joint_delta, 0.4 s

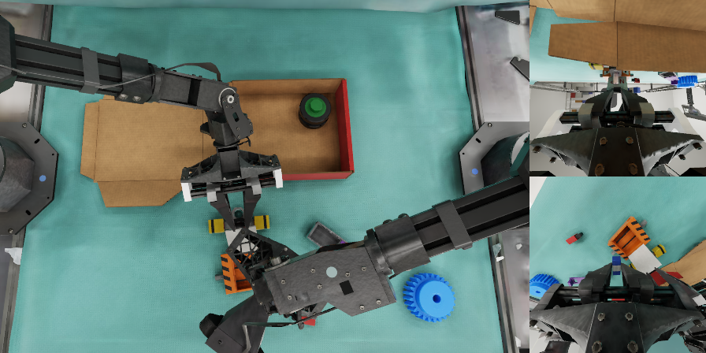R joints 21 29 -8 -4 69 -31, -157 -20 82, 6 1 -100, 60 80 5, 17. L joints 10 26 15 -56 67 -56, -83 38 80, -76 -11 -64, 14 -99 -1, 15. Camera -140 10 680, 21 -2 -98, -1 -100 2

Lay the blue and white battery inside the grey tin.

R487390656525438034486 L500500500500500500485
